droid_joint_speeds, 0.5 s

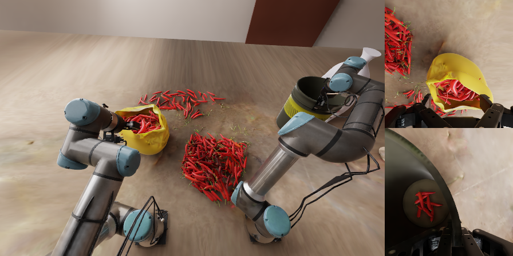R joints 44 -60 56 -88 -90 -100, 590 -721 314, 3 -3 -100, -81 58 -4, 8. L joints 73 -127 112 -103 -81 -16, 369 368 426, 49 1 -87, -2 100 0, 88. Camera -75 68 985, 62 -1 -79, -2 -100 0

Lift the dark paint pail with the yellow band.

[0.05, -0.02, -0.13, 0.15, 0.00, -0.12, 1.00, -0.15, 0.10, -0.09, 0.04, 0.05, -0.23, 0.00]
